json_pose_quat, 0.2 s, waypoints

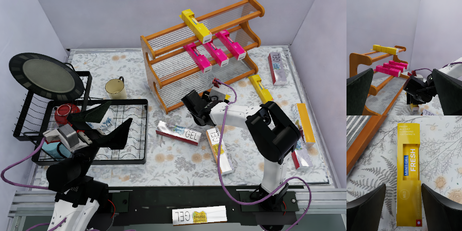R 370 -137 42, 72 -43 -55, -52 -86 0, 56. L 168 187 362, 64 -51 58, -69 -71 13, 91. Camera -183 23 941, 50 1 -86, -1 -100 -2
{"right": {"position": [0.370, -0.137, 0.042], "rotation": [0.129, 0.847, -0.236, 0.458], "gripper": 0.056}, "left": {"position": [0.168, 0.187, 0.362], "rotation": [0.360, 0.444, -0.116, 0.812], "gripper": 0.091}}

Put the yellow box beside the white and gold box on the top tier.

{"right": {"position": [0.365, -0.141, 0.023], "rotation": [0.133, 0.850, -0.231, 0.454]}}
